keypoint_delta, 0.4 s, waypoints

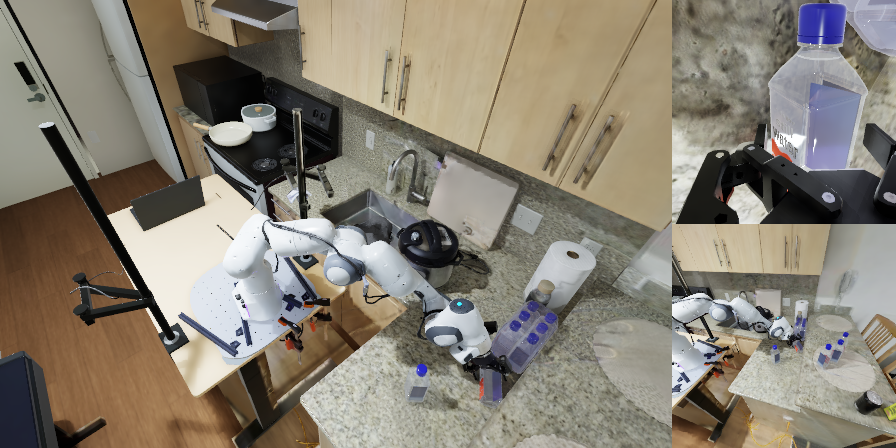R 530 1165 526, 42 87 -24, 83 -48 -27, 88. Camera 1353, 0 66 75, 100 0 0

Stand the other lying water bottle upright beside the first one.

R506513497503499503502498502
